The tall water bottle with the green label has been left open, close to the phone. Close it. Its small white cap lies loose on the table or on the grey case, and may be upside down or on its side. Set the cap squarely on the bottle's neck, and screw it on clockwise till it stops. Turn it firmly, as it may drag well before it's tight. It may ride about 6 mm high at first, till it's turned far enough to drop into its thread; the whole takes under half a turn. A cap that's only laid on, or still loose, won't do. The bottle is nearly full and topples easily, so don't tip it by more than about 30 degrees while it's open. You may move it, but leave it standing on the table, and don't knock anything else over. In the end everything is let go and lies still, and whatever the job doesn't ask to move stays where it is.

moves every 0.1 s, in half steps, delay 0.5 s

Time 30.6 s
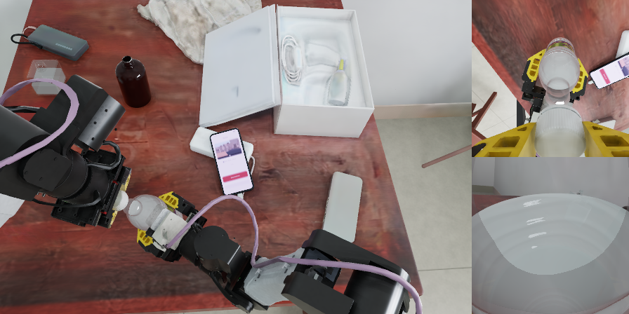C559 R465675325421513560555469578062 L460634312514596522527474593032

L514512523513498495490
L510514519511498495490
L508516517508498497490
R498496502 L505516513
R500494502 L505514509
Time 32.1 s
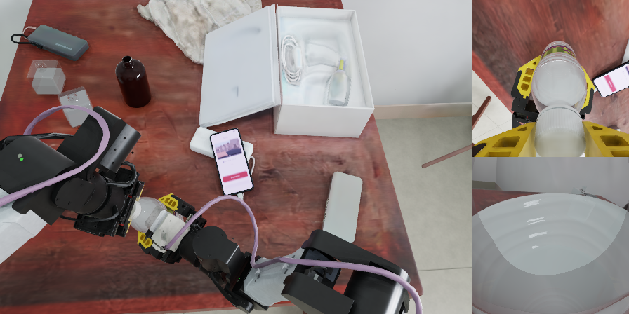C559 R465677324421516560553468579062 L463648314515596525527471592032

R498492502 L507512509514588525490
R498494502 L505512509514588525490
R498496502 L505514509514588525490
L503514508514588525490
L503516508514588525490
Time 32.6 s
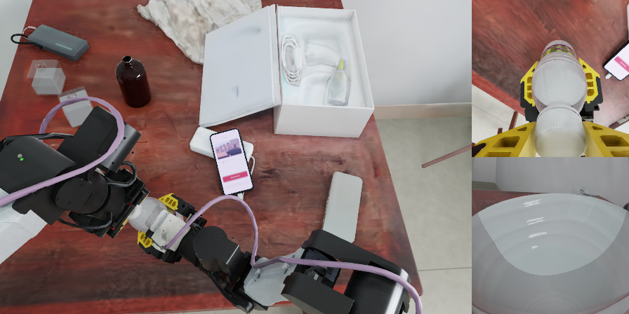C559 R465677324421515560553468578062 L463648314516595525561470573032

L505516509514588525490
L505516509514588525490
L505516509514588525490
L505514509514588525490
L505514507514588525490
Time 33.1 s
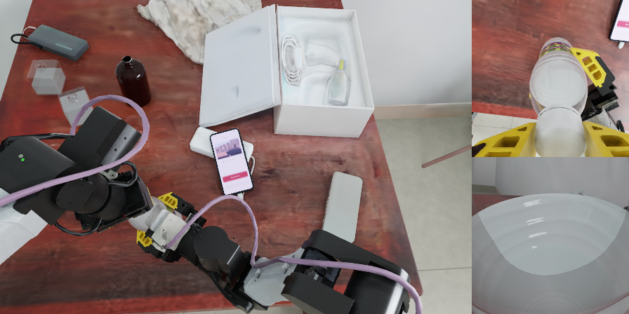C559 R465675324421513560554469578062 L463648314516595525592476531032

L505514507514588525490
L505514507514588525490
L505512507514590525490
L506512505513590527490
L504512504513590527490
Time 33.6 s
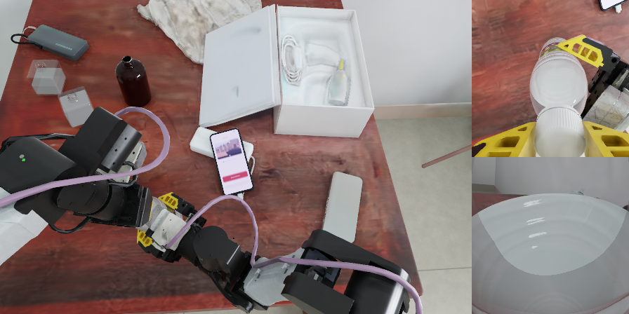C559 R465676324421514560554469578062 L463648314515595526597489480032

L504516504513592527490
L504516502511594529490
R496500496 L504516500513598531490
R491504485498488500490 L500500500500500500490
R486508475496484500490 L500500500500500500490
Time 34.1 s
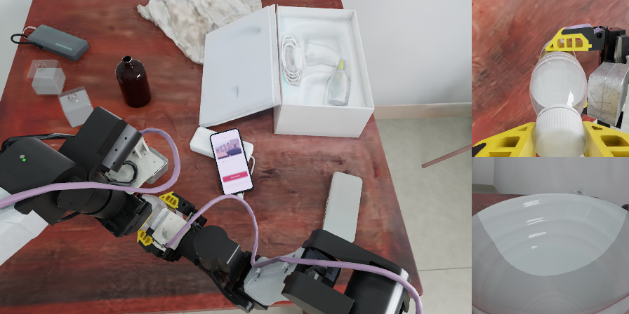C559 R465676325422514561555469578062 L463648315516595527577505436032

R485510474496482500490
R492508483498490500490
R495506485498494500490 L502500504502508502490
R497504490 L503500506504508502490
R497504490 L503500506504508502490
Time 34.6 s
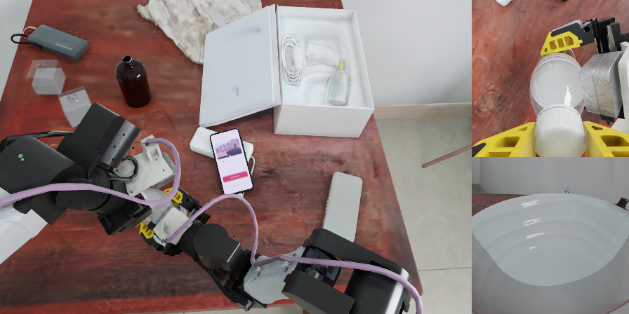C559 R466675328425512565559467574062 L464647317518594530561513422032

R497504490 L503500506504508502525
R499504492 L503500506504508502525
R502506496 L503500506502504500517
R518514518499512494490 L504500504
R525518529499518492490 L503500506500492496500
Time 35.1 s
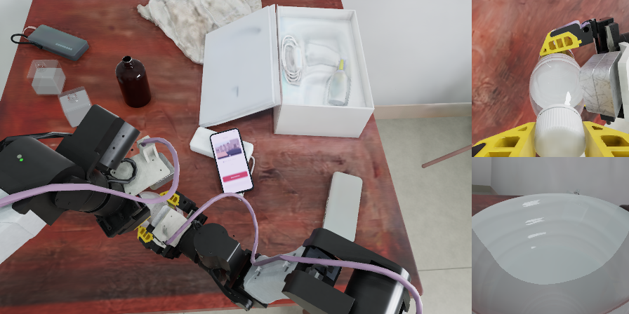C559 R465675326422513562556469577062 L463647316517594528564511424032

R525518529499518492490 L503500506500492496500
R522518524499516492490 L500486502500492496507
R520518520499514492490 L496474496500492498507
R516516518499512494490 L491450485
R513516513497508494490 L486432477
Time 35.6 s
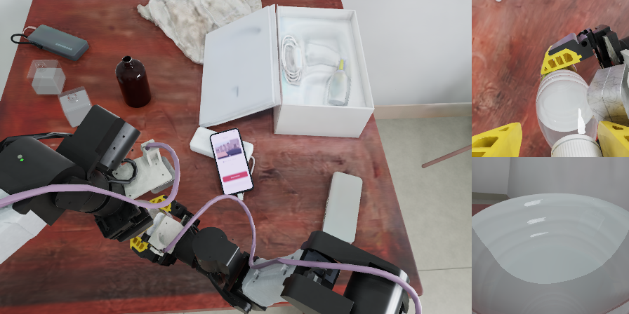C559 R462673321416510554549471582062 L463647316517594528558513419056

R507512507498504496490 L483434472
R502508500 L481448466494498501500
R502506502494500501490 L456466477492486499500
R503506506489498507490 L432476493492472497500
R507508513481498510490 L406476511497458492500
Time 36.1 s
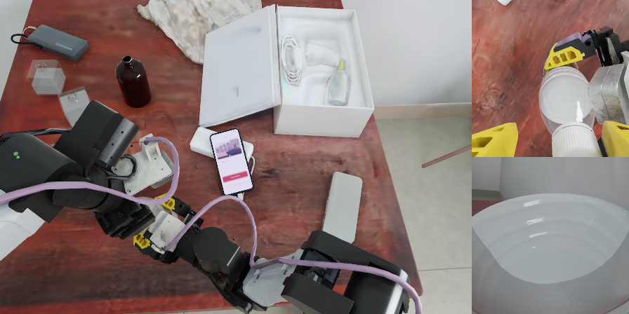C559 R464674324420512559553469579062 L464642317519593531560515421062

R509510515476498516490 L394468517501450488500
R507512513472496517490 L408462511503456486500
R505514511470494519490 L429460503505464486500
R501520506470492519490 L465466492503480488500
R501526506470492517490 L487474485501492490500
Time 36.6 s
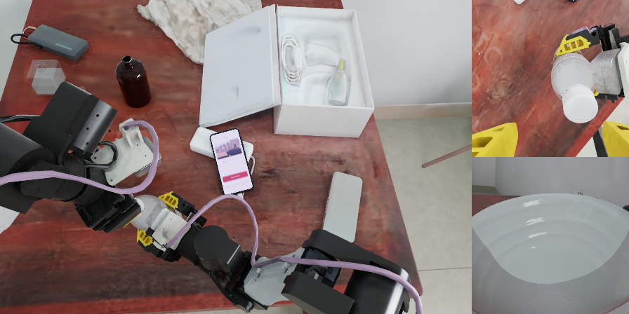C559 R465675325421513560555470578062 L457636317516593532566514426062

R498530502475492514490 L500478480501498490500
R496534500477492512490 L502480480501498492500
R492526495483492510490 L500480480501498494500
R491516493489492509490 L498480480501498494500
R489510491493492507490 L498482484503498494500
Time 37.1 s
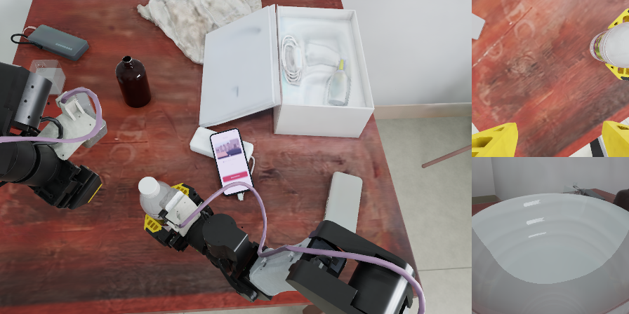C559 R468676330422514561559487580062 L441633323510592537583513445062

R489508491495492506490 L499488488
R489508491496492504533 L501496494
R491508491496492504533
R493512493496494502524 L502504502
R499540494489496491500 L500504502
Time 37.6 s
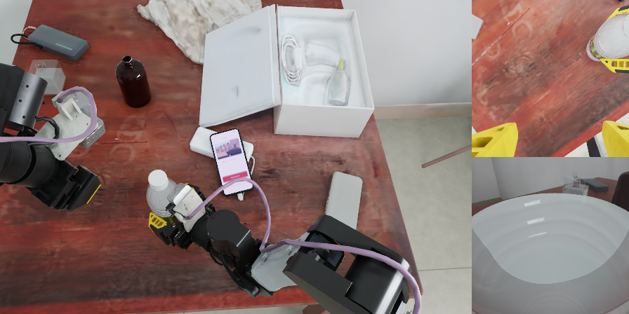C559 R470679332421517559560497580062 L442632321512592537583511445062

R503554494487498485500 L500504502
R504556496488500483500 L500504502
R521548488490502483500 L500504502
R536534478489502485500 L500504502
R571516453491502487500 L500504502
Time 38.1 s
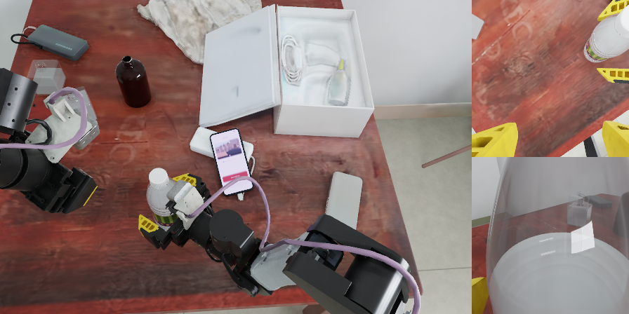C559 R468673331418507557557499582093 L441630320514591538584510446062

R597488435493502489500 L500504502
R595456437497502494500 L500504502
R579442450498502496500 L500504502
R549464473 L500504502
R530496485497500492500 L500504502
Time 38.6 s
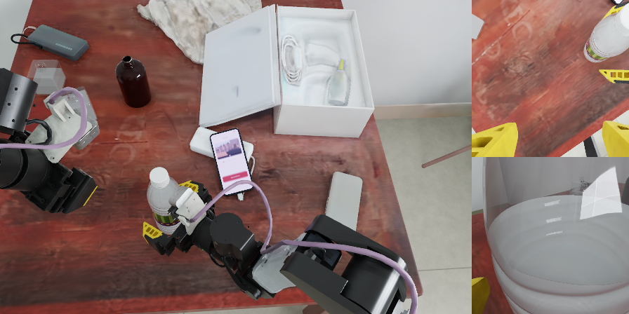C559 R471680328418515556556500583093 L441630320514591538584510446062

R517518492495500489500 L500504502
R513522491495500489500
R513516491497500492500
R511512493497500494500
R509506495
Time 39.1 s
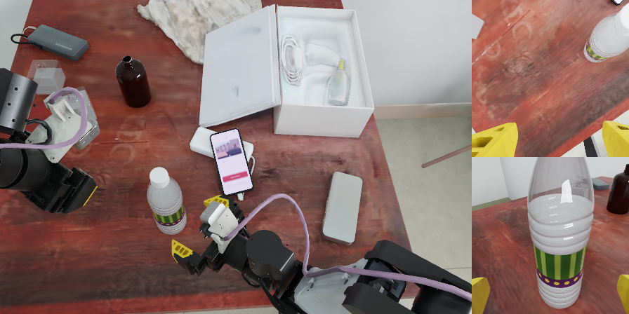C559 R485672319419517556557500582093 L441630320514591538584510446062

R504496498
R502492500
R502494500
hold
hold
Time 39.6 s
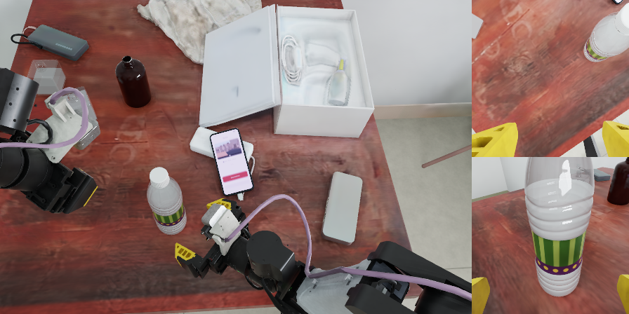C559 R486676318420522555557500582093 L441631320514592537584510446062

hold
hold
hold
hold
hold
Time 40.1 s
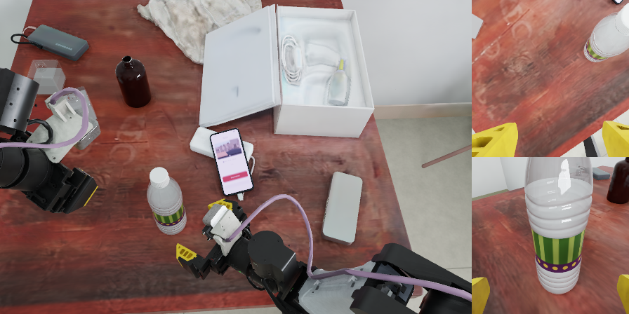C559 R487675318420523555557500582093 L441631320514592538584510446062

hold
hold
hold
hold
hold
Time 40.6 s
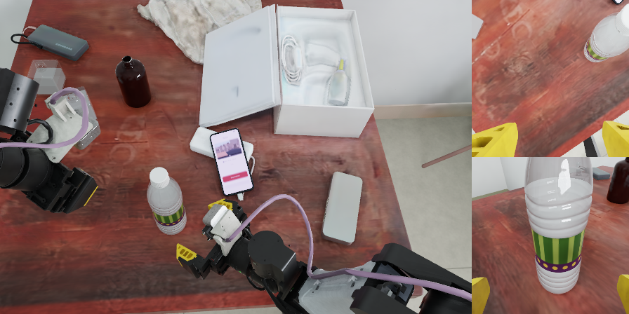C559 R487675318420523555557500582093 L441631320514592538584510446062

hold
hold
hold
hold
hold
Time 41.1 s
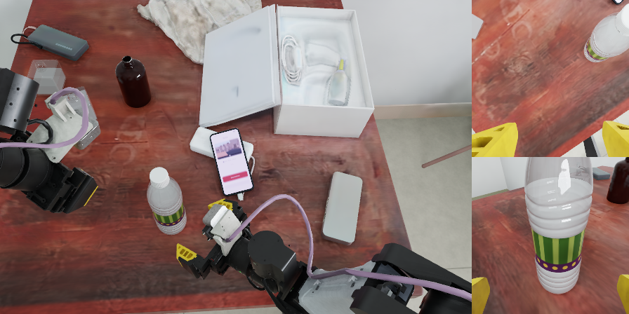C559 R487675318420523555557500582093 L441631320514592538584510446062

done
